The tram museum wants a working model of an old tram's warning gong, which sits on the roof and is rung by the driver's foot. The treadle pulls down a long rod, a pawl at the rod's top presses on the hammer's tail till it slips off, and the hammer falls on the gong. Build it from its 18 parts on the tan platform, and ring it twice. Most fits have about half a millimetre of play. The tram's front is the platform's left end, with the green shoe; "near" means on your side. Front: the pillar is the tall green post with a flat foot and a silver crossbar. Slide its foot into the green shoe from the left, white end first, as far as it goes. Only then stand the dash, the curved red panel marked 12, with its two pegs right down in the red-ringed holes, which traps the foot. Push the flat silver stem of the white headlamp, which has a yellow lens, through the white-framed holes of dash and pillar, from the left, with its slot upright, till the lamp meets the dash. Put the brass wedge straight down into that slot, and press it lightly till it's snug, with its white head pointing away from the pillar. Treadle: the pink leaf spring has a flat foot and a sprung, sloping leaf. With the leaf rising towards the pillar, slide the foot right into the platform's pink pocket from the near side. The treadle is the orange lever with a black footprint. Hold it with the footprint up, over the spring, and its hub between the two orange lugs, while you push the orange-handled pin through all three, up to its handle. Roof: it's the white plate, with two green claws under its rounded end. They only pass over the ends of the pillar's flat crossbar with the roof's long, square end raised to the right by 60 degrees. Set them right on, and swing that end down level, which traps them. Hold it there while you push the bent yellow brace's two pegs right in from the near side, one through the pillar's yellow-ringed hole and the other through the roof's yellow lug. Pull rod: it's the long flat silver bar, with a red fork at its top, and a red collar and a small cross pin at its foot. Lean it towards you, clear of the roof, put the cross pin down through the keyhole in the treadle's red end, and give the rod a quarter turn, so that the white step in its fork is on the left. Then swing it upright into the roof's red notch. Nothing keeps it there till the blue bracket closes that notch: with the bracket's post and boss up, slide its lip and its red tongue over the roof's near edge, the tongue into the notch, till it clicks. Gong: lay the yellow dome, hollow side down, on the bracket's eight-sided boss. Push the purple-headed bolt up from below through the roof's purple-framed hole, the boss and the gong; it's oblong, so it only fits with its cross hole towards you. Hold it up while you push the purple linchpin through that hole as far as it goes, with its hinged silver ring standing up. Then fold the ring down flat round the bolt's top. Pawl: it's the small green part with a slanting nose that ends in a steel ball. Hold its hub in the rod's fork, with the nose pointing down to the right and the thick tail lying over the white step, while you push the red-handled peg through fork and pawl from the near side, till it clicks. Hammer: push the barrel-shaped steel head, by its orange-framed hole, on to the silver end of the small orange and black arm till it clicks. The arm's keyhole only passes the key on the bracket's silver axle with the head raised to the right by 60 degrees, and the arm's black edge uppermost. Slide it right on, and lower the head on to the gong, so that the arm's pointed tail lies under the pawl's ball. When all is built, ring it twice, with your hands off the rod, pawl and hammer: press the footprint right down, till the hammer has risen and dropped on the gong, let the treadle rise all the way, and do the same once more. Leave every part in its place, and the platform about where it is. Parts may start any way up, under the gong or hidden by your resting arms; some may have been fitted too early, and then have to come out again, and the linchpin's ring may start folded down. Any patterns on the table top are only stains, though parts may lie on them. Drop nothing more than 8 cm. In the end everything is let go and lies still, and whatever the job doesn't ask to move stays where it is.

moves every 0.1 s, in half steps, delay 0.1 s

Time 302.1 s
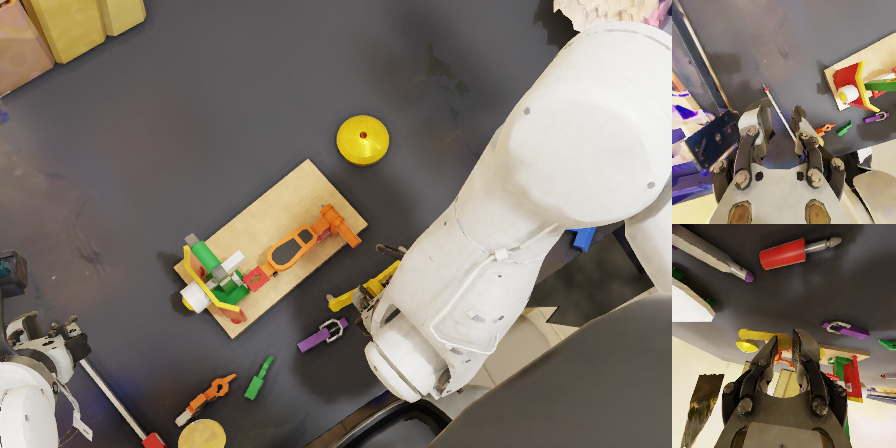C575 R516740291489592537428518433019e545610295 L422708275487587548597501524025e419619174

R513504520507490500490
R509504514506492502490
R508504513504494501490
R507504510504494501490
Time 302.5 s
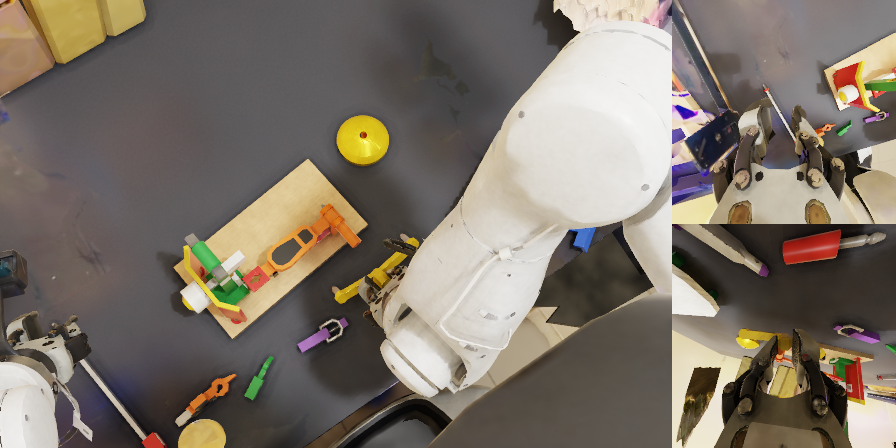C575 R518740295487591540432521430019e545611295 L422708275487587548597501524025e419619174

R507506510504494501490
R508506509504494498490
R507504508
R503502502e507506510
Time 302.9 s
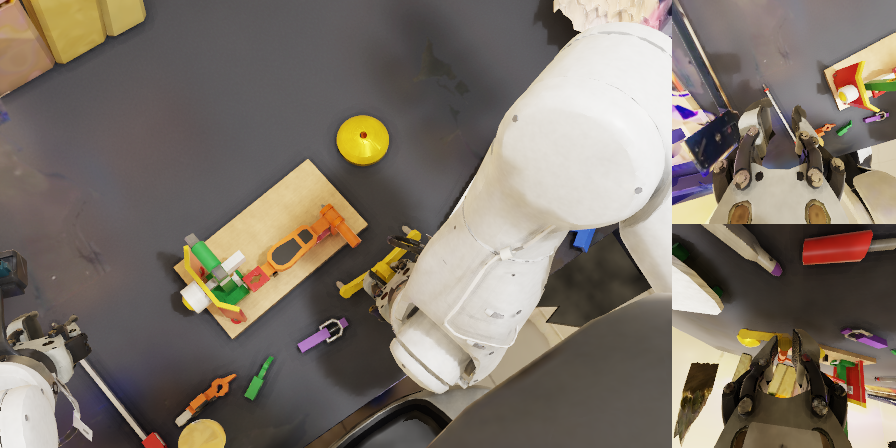C575 R519741297486589542434523428019e545611295 L422708275487587548597501524025e419619174

Re507506510
hold
hold
hold
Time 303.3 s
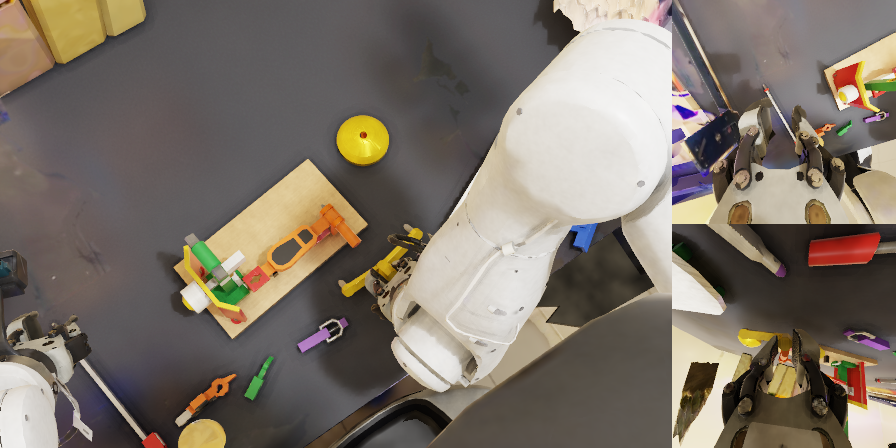C575 R519741297486589542434524428019e545612296 L422708275487587548597501524025e419619174

R498510499
R498516499
R499518502
R499516502
R499514502
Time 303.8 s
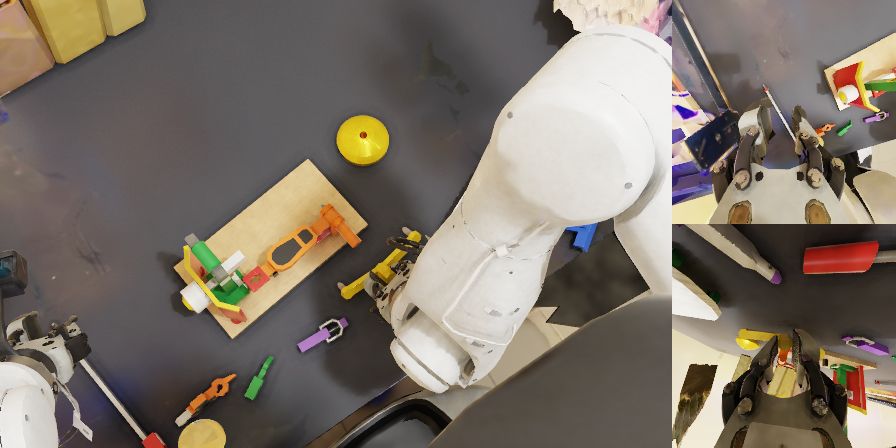C575 R519744297486590542434523428019e544614296 L422708275487587548597501524025e419619174

R500514500
R500514500
R500510500
R499504502e505508506
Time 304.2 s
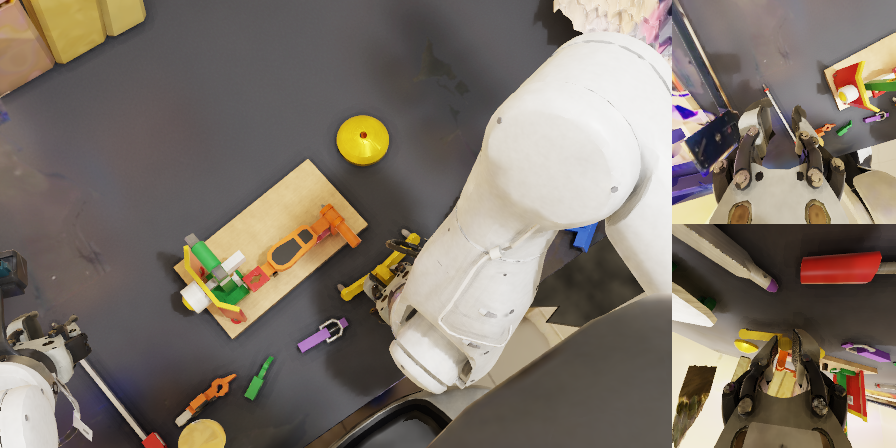C575 R519746297486590542434523428019e544617297 L422708275487587548597501524025e419619174

Re505504506
hold
hold
hold
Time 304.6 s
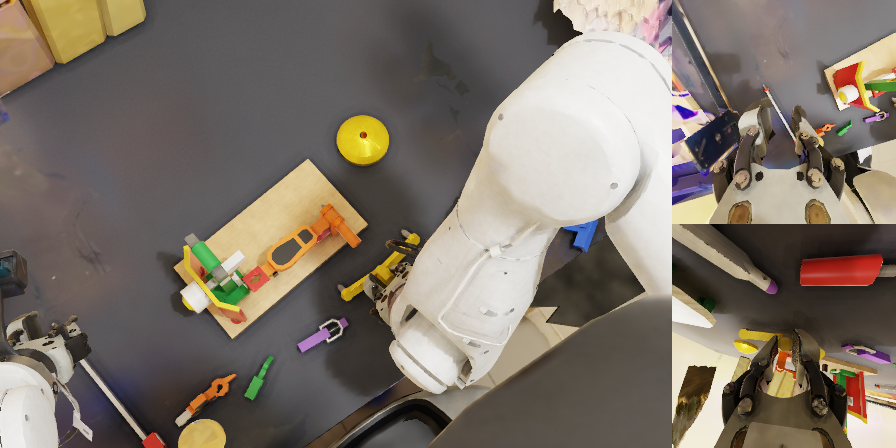C575 R519747297486590542434523428019e544618297 L422708275487587548597501524025e419619174

R499502502502498501490
R500506500
R503508500
R502508501
R499504502
